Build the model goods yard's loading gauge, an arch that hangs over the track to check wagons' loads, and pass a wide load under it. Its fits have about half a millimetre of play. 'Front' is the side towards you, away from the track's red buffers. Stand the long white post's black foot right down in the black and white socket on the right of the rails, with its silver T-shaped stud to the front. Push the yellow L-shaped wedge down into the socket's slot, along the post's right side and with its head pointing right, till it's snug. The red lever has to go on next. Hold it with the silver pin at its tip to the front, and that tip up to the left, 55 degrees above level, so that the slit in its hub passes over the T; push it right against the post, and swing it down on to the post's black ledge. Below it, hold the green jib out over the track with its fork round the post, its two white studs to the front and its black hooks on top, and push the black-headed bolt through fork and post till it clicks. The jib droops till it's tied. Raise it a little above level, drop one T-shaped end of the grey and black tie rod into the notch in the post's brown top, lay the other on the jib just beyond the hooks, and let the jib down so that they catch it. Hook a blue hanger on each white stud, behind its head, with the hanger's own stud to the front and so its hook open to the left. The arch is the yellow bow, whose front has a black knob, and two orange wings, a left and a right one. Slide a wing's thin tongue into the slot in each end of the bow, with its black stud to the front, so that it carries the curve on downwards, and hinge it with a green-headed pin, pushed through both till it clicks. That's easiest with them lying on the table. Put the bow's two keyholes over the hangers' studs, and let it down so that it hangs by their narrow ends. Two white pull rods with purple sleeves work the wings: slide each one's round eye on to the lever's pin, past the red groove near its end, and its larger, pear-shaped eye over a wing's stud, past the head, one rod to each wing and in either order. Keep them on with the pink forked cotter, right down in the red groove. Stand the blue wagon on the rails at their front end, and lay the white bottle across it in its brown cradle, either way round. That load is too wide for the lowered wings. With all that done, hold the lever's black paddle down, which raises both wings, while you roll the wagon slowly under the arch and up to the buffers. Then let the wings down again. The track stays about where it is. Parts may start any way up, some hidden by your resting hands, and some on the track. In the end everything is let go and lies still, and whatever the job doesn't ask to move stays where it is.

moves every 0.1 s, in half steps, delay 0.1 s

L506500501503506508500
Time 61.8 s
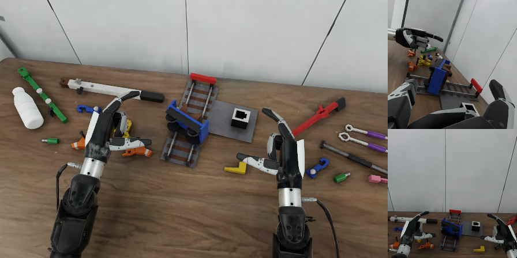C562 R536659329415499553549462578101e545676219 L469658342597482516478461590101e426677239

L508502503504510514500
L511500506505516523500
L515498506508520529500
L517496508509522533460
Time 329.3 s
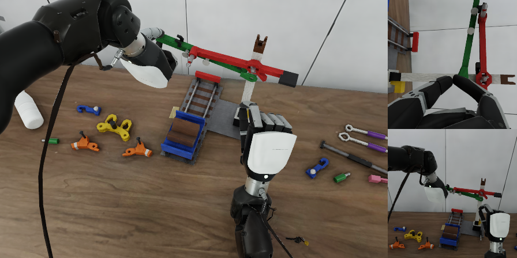C562 R529637334487513598501401514000e534673231 L483627374523512597483598492012e439567293

hold
hold
hold
R502500502497498492500
R505498503493494483500
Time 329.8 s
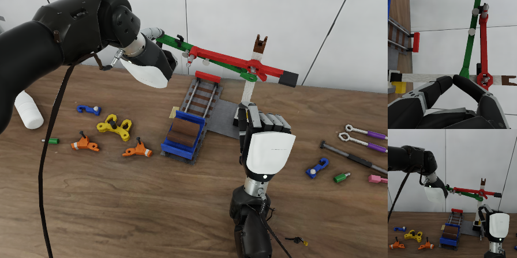C562 R528638335487515598499401515000e536673231 L483627374523512597483598492012e439567293

R508494503492492475500
R512492502489490469500
R510494503489488465533
R513496504491488465533
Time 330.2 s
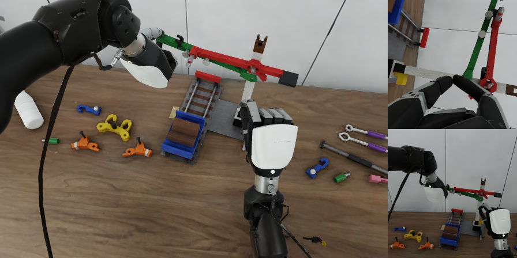C562 R529638336486525596483404523006e544673231 L483627374523512597483598492012e439567293

R511504506489488463520
R509512507489488463505
R511516505489488463500
R511522506489488463500
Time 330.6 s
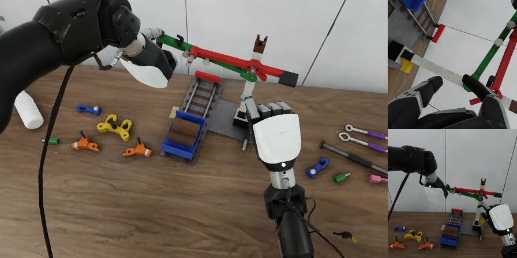C562 R531640337486537592459413529028e557670231 L483627374523512597483598492012e439567293

R513524508489488463500
R513524508487490466500
R514528510487490464500
R511526508487488464500e572450522
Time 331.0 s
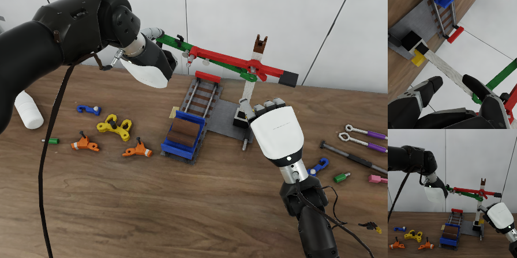C562 R532646339489548587438428532028e568665233 L483627374523512597483598492012e439567293

R514526510487488464500e572442526
R516526510488488461500
R516526510487490464500
R512528510487490464500
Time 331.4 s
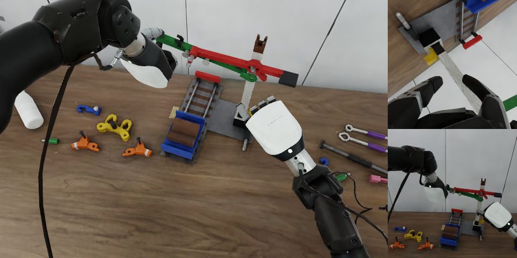C562 R533653340496560580419451533028e580654238 L483627374523512597483598492012e439567293

R512536510487488464500e548434536
R514542510487488464500e546428538
R518552512488488461500
R516550512489490465500
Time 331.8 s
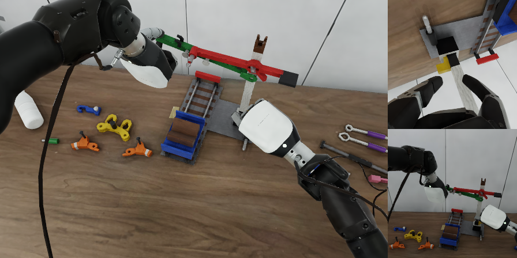C562 R534661342504566575409473530028e586646243 L483627374523512597483598492012e439567293

R507532507491494479500
R503526506494494485500e512462525
R505530505496494486500e512462525
R509532507496496484500
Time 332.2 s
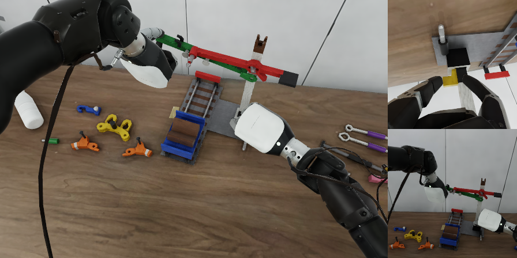C562 R535670343512570571404490526028e587640248 L483627374523512597483598492012e439567293

R507524505496496488500
R501508504
R498508502e504480512
R496510503e504480512
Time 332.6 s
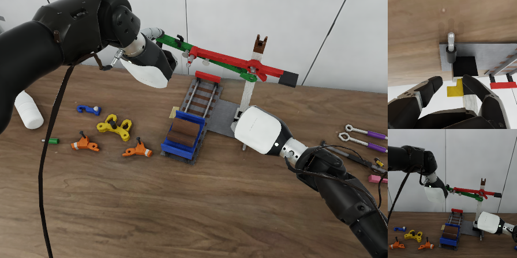C562 R536674343514571569404494526028e587638250 L483627374523512597483598492012e439567293

R502514502
R507510503499500496500
R503510504
R500510502
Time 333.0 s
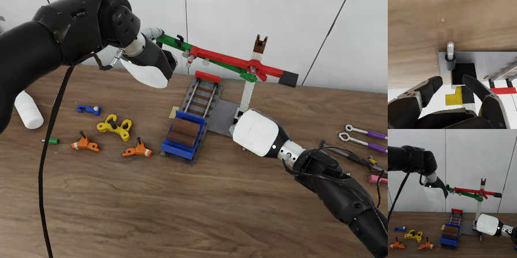C562 R536677343515571569403496525028e587636252 L483627374523512597483598492012e439567293

R500506502e501488510
Re503486508
hold
R503492504
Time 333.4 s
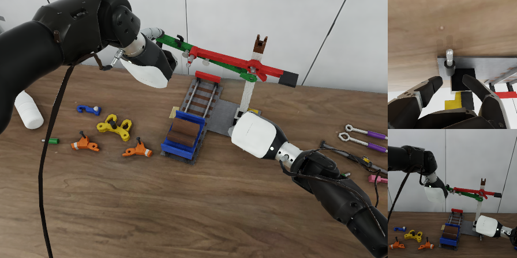C562 R535679343515571569403497525028e587635252 L483627374523512597483598492012e439567293

R503492504
R502494502
R502496502
hold
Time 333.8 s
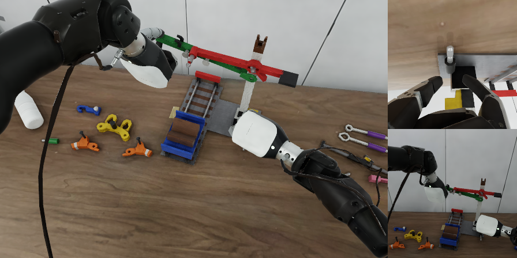C562 R536678343515571569403497525028e587635253 L483627374523512597483598492012e439567293

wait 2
R502514502500498498500
R505528503
R507538503
R500540502
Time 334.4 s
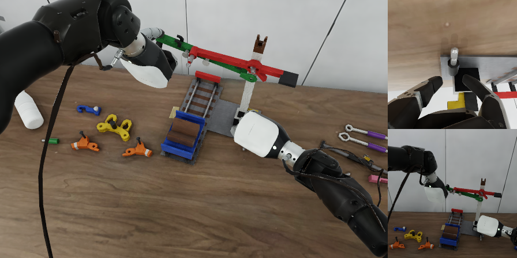C562 R537680344515570570403497524028e586635253 L483627374523512597483598492012e439567293

R498534498
R497530496
R498516498500500500487
R498508498500500500487
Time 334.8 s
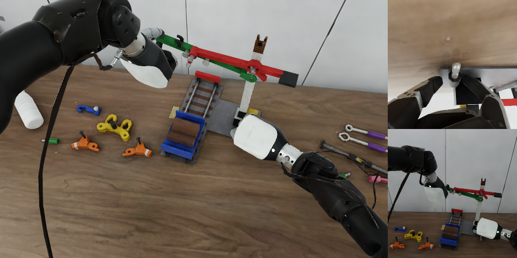C562 R537685345515570570403496524027e584638254 L483627374523512597483598492012e439567293

R497508496498500498479
R499508496498500498484
R500506498500500498490
R500506498500500498490
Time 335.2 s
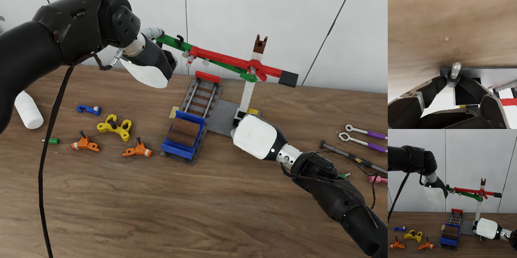C562 R537685345515570570403496524014e584638254 L483627374523512597483598492012e439567293

R499508496498500498491
R499506496
R499498496
R499488494
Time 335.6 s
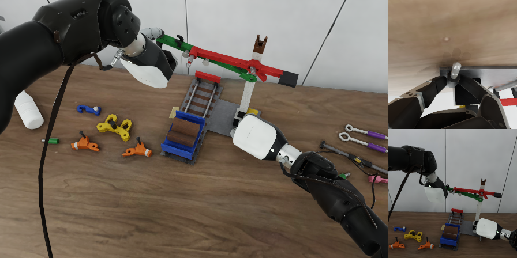C562 R537685345515570570403497524014e584637254 L483627374523512597483598492012e439567293

R499470490
R499454490e528468496
R498448488e530464496
R500448488
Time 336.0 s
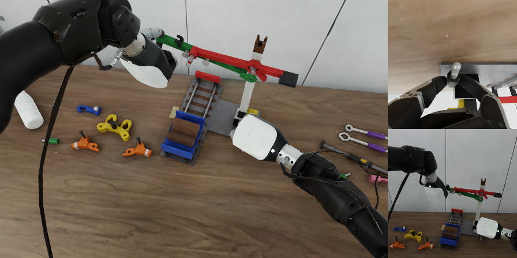C562 R536681342516571568403497525014e587635252 L483627374523512597483598492012e439567293

R499462494
R500480500
R500490502
R501492504
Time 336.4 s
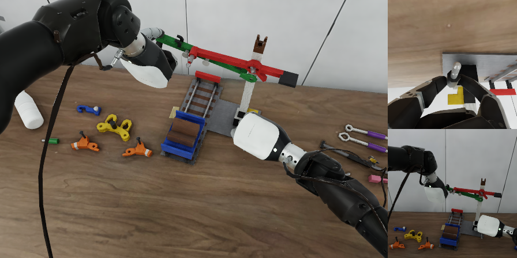C562 R536677341516571569403498524014e590632252 L483627374523512597483598492012e439567293

R501492504
R501492504
R502494502
hold
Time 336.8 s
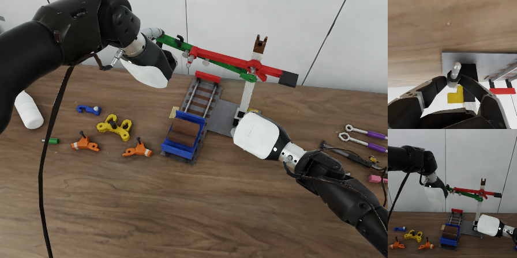C562 R536676341516571569403498524014e590632252 L483627374523512597483598492012e439567293

hold
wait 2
R495502482500508500491
R491504463500518502491
R483510438499526504491
